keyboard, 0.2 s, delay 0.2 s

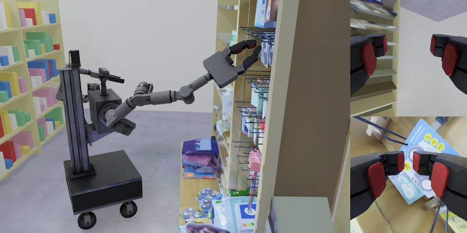R 431 207 1645, 85 -51 16, 48 61 -63, 27. L -500 651 2764, 85 31 41, -43 -1 90, 106. Base. Camera 1394, 0 34 94, 100 0 0

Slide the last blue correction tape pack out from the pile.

R> a13 f3 s2 z2 B 0 0 0.1
